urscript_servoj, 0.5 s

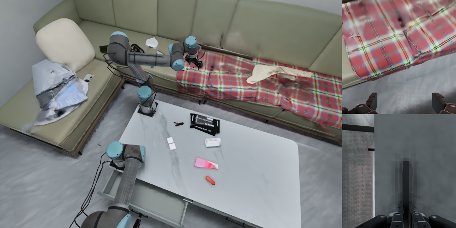R joints 14 -18 73 -57 -76 -89, 276 -567 57, 0 100 -3, 1 3 100, 11. L joints 111 -108 114 -109 -75 130, 318 584 486, 12 31 -94, 95 -31 1, 88. Camera 463 -425 1453, -16 46 -87, 94 33 0
servoj([0.2384, -0.3188, 1.2744, -0.9868, -1.3336, -1.5586]) # right
rq_move(223) # right
servoj([1.9322, -1.8822, 1.9906, -1.9030, -1.3176, 2.2755]) # left
rq_move(0) # left

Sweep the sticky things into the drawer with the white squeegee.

servoj([0.2338, -0.3108, 1.2522, -0.9764, -1.3359, -1.5593]) # right
rq_move(255) # right
servoj([1.9459, -1.8777, 1.9996, -1.9245, -1.3142, 2.3229]) # left
